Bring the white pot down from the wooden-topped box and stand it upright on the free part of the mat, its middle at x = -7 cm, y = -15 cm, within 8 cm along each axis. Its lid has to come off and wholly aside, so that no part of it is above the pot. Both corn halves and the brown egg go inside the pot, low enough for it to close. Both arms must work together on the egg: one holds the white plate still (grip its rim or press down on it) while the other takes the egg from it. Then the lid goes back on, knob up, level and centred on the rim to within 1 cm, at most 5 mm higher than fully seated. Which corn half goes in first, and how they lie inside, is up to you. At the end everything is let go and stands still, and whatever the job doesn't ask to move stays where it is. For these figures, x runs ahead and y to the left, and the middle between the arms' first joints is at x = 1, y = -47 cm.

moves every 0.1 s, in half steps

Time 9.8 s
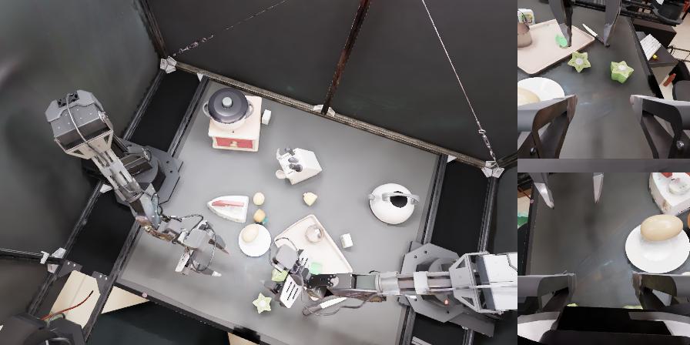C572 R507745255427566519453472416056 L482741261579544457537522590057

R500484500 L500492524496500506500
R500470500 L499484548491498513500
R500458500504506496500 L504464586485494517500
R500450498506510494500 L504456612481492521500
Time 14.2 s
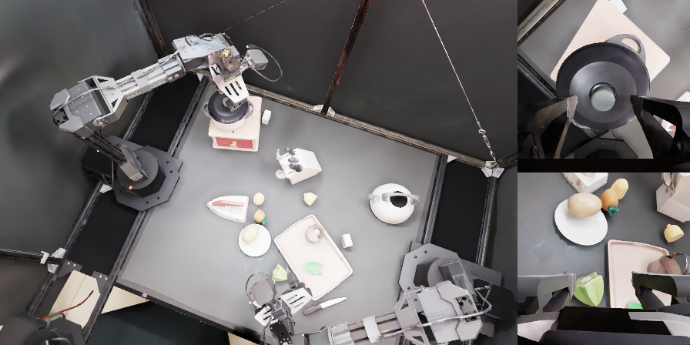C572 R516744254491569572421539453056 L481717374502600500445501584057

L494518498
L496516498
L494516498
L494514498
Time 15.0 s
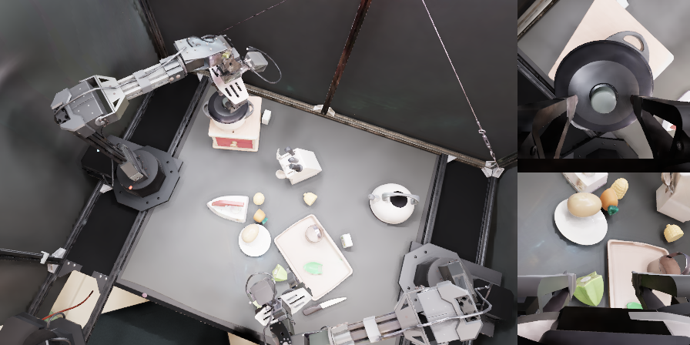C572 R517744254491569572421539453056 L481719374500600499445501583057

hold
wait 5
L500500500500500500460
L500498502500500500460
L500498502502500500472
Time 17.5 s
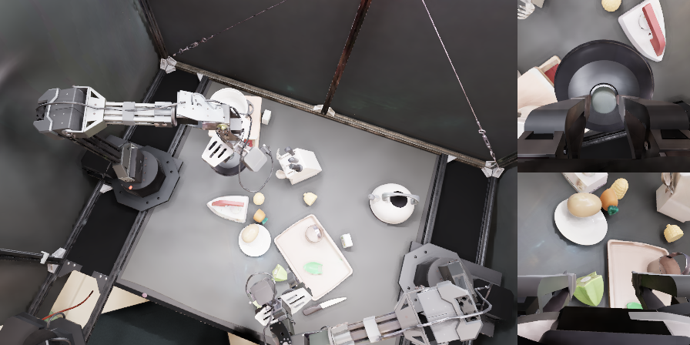C572 R517744254491569572421539453056 L483721334499600500561501580026

L420634502500582498490
L428632507500570498490
L438630508498558500490
L462604507498532500490
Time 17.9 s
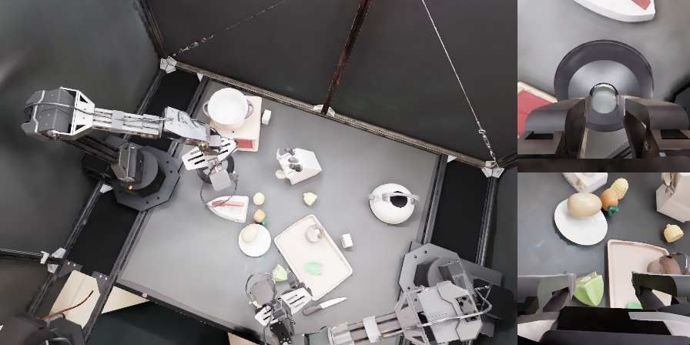C572 R517744254491569572421539453056 L469746335500600500591500541026

L480580503500512500490
L492546501
L494524500
L496510498
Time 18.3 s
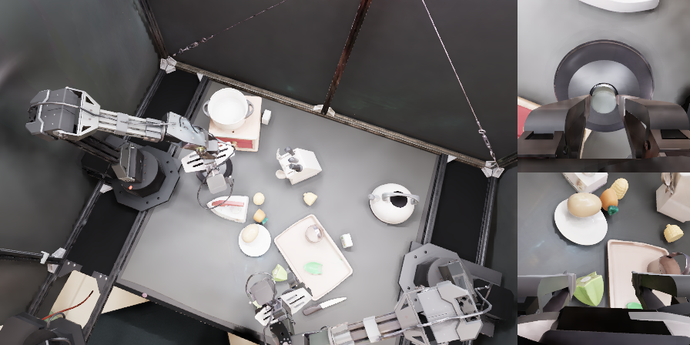C572 R517744254491569572421539453056 L468754336501600500592499538026

L496506498
L496506498
L496506498
L498504498
hold
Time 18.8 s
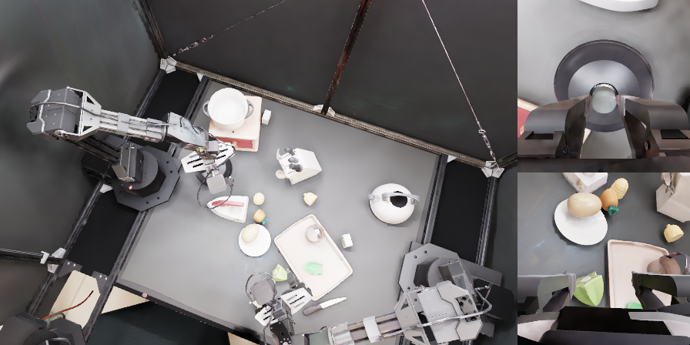C572 R517744254491569572421539453056 L468754336501600500592499538026

hold
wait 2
L500520500
L500540500
L500540500
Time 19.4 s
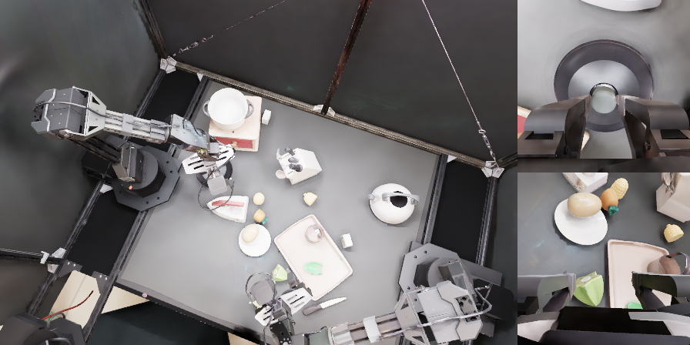C572 R517744254491569572421539453056 L468758335500600500592500538026

L500532500
L498518502
L500508502
hold
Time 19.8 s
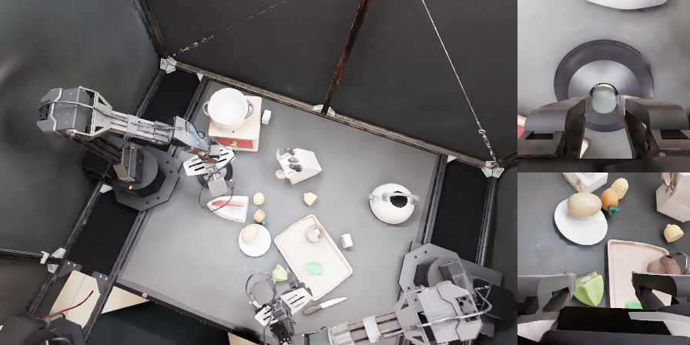C572 R517744254491569572421539453056 L468761335500600500592500538026

hold
hold
L500502502500500500521
L500502502500500498521
L498500502500500500515
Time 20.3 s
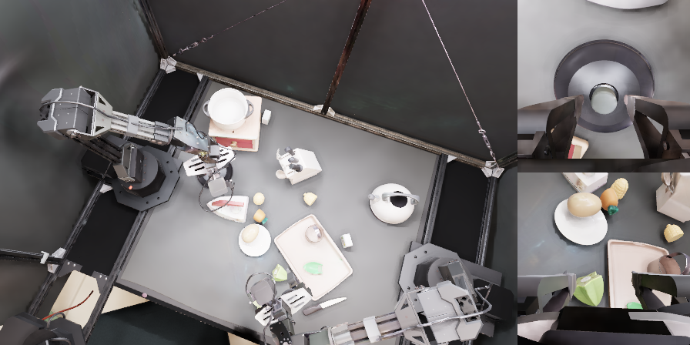C572 R517744254491569572421539453056 L468761335500600500593500538044

hold
hold
hold
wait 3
L502468500
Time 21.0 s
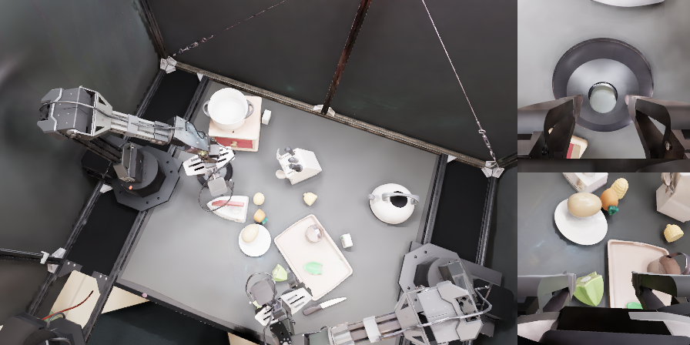C572 R517744254491569572421539453056 L467762335500600500592500538046

L502438500500500496500
L504396500
L504368500
L508350505499468488500
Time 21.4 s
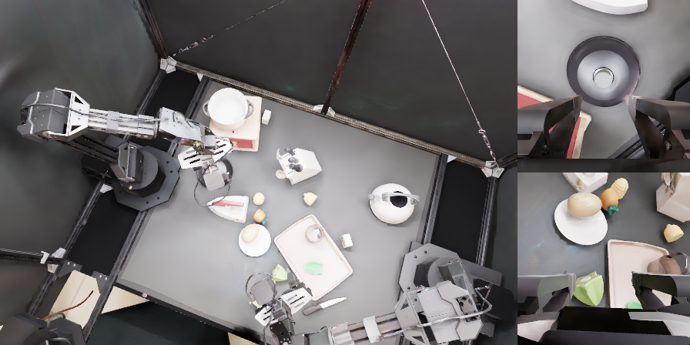C572 R517744254491569572421539453056 L467743336502600500591498540046

L511344511498438478500
L529358534494408478500
L540378553493394482500
L552406577491384493500
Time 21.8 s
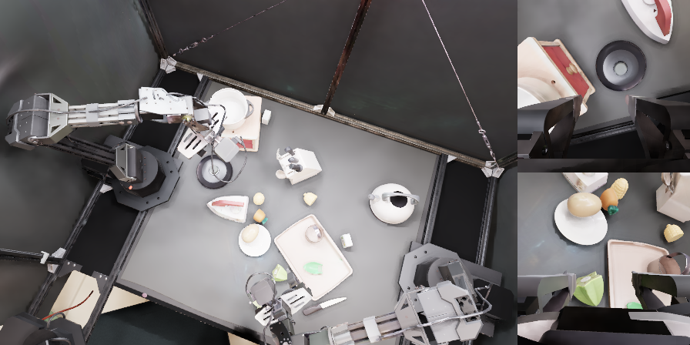C572 R517744254491569572421539453056 L471722341512599502561491578046

L560428588490384501500
L563478592489390513500
L561518592488396523500
L544556559491438517500
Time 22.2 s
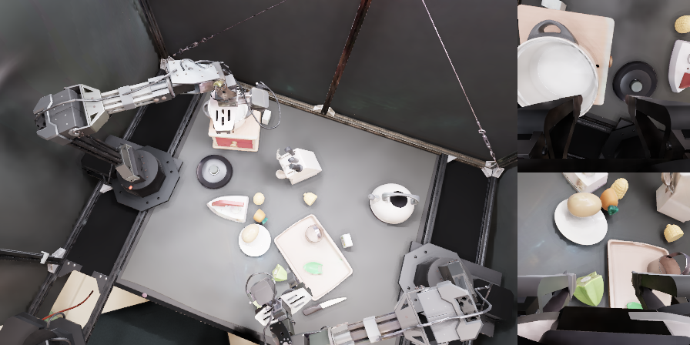C572 R517744254491569572421539453056 L480716357503600501495499600046

L524578528496474506500
L515572507
L508562499
L504534500
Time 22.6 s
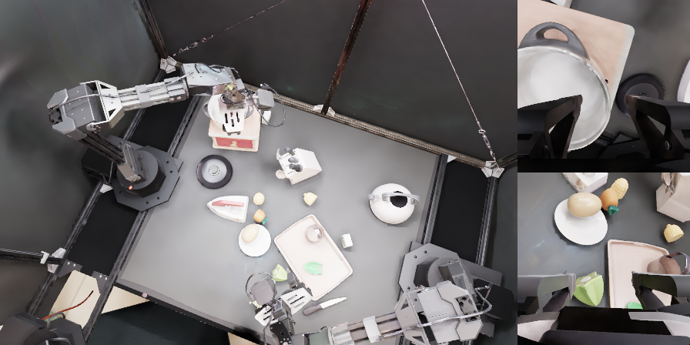C572 R517744254491569572421539453056 L483729360500600500484500599046

L502516500
L500506500
L502504498
hold
hold
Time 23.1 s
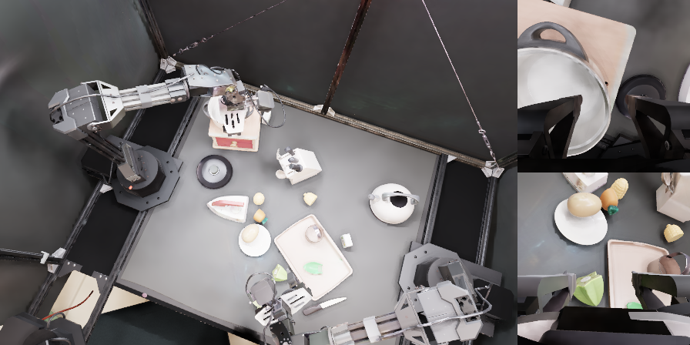C572 R517744254491569572421539453056 L483730360500600500483500599046

hold
hold
hold
L500500494500500500460
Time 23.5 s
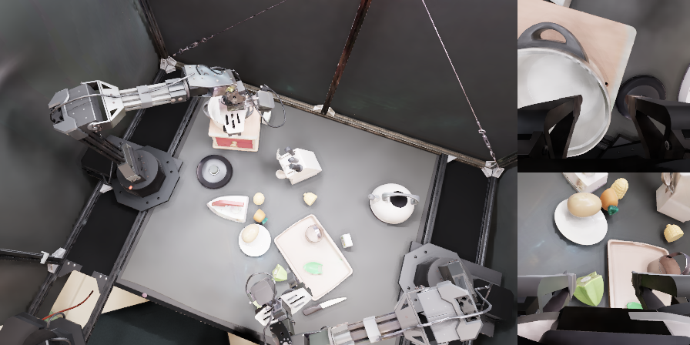C572 R517744254491569572421539453056 L483730360500600500483500599046

L501500488500502500460
L501500490500502500468
L502498494500502498488
L502496496
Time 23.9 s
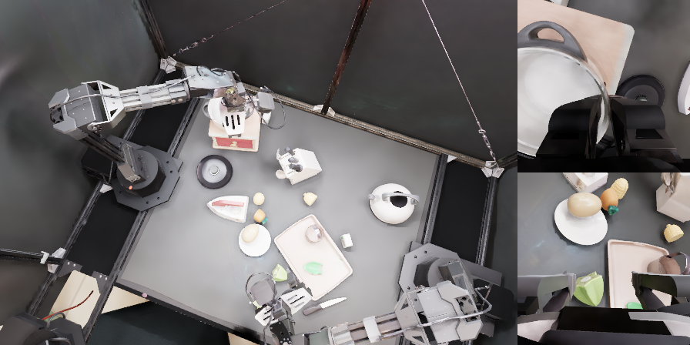C572 R517744254491569572421539453056 L483731360500600500483500599004

L502498498
hold
L502496498
L502466498
L500436498
L488404477502514498498
L475388456502528498498
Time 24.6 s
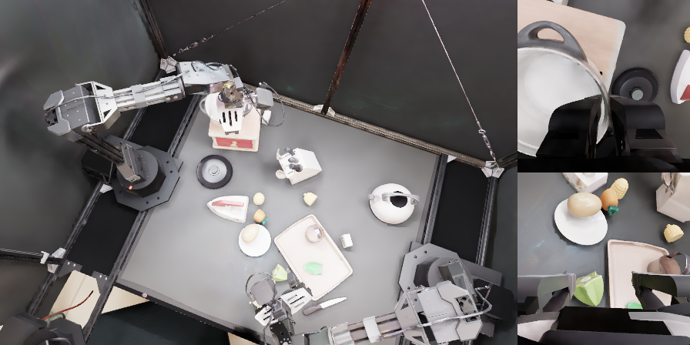C572 R517744254491569572421539453056 L481721357499600499487501599004

L452432419502546498498
L434486392502558498498
L421524375500564498498
L419538373500564500498
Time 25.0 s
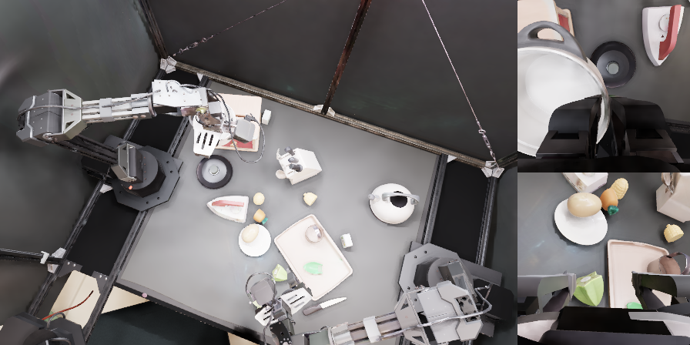C572 R517744254491569572421539453056 L472717341500600500517500599004

L419542375500562500498
L417544376500562502498
L419542379500560500498
L421540383500558502498
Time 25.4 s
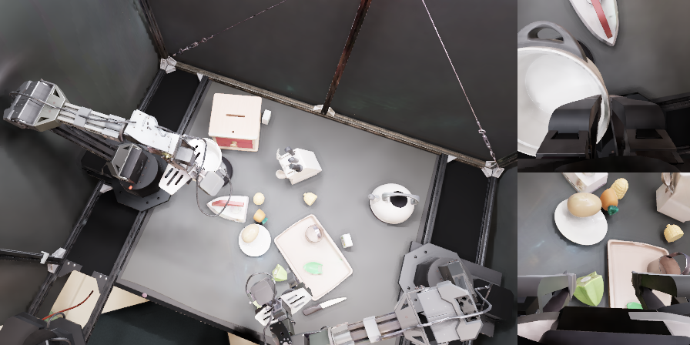C572 R517744254491569572421539453056 L455725316501600499557500582004

L424540387500556502498
L424540389502556502498
L424544387502558502498
L422548385502560502498
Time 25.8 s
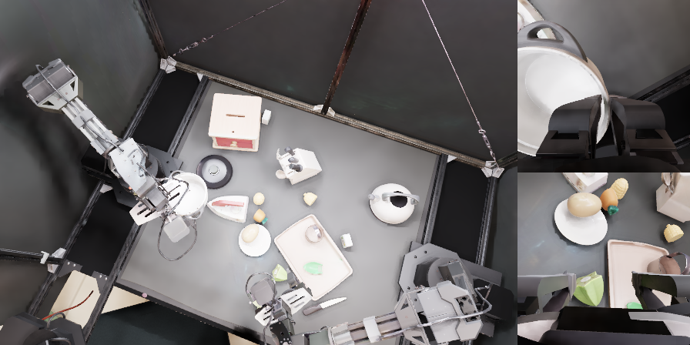C572 R517744254491569572421539453056 L443730298501600498579500561004

L439576408502552502498
L457602433502544502498
L482594469502524500498
L493576488502510500498
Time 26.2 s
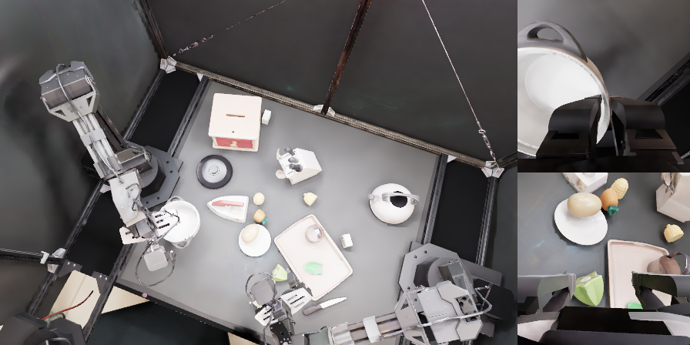C572 R517744254491569572421539453056 L434746284500600498593501538004

L500544498
L502522502
L500508502
L500504502
